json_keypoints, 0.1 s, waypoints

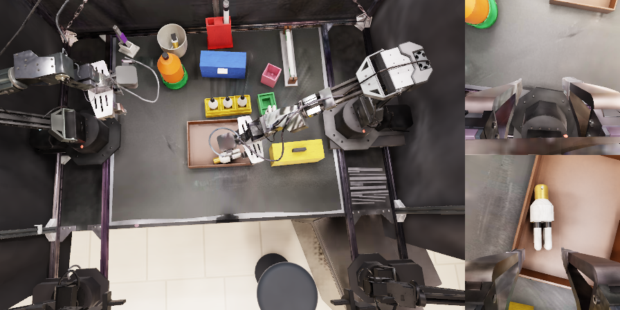R -88 -58 92, -8 34 -94, 97 25 0, 40. L 33 282 253, 3 -15 -99, -99 -15 0, 47. Camera -287 -21 1020, 19 -1 -98, -6 -100 0
{"right": {"points": [-77.8, -98.6, 204.4, -116.4, -65.4, 91.8, -58.7, -50.7, 92.1]}, "left": {"points": [29.7, 300.0, 371.5, -0.2, 276.9, 252.9, 65.6, 286.9, 253.0]}}

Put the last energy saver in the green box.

{"right": {"points": [-78.9, -91.6, 193.8, -119.6, -57.2, 82.3, -62.6, -42.5, 81.6]}, "left": {"points": [29.0, 299.6, 372.2, -0.3, 276.3, 253.4, 65.3, 286.3, 253.8]}}
